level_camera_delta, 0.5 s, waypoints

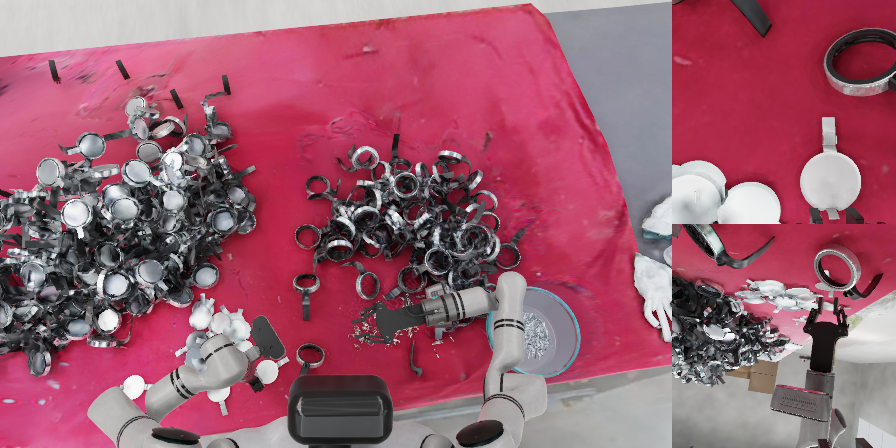R 62 1105 265, -97 11 -21, 22 19 -96, 26. L -177 1306 201, 6 100 5, 54 1 -84, 26. Camera 1340, 1 91 42, 100 -1 0

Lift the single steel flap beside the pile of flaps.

R500500500500500500501 L503521501499499499474
